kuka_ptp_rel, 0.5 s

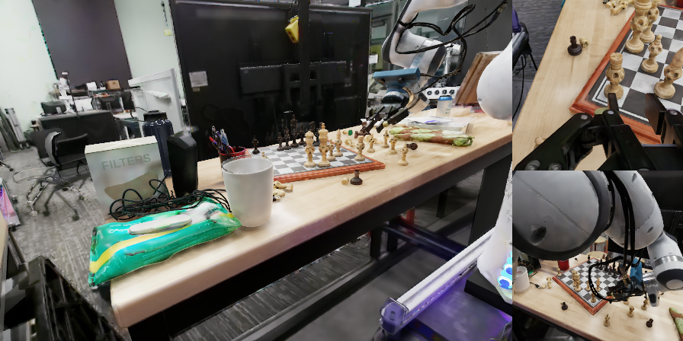R joints -33 18 -9 -114 39 83 30, 417 -151 106, -8 86 -50, 100 7 -3, 32. Camera -73 577 266, 82 -48 -32, -53 -85 -8

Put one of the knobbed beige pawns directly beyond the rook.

PTP_REL {A1 3.65, A2 -5.15, A3 -0.36, A4 0.93, A5 -11.48, A6 10.84, A7 4.86}
GRIP(32.5)
